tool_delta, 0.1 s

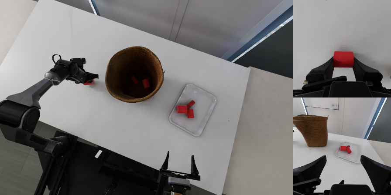R 148 682 -128, 16 28 95, 99 -9 -14, 100. L -333 806 260, 0 100 6, 100 0 6, 49. Camera 843, 0 98 20, 100 0 0

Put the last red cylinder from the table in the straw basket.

R500500500 L498515436496503500487
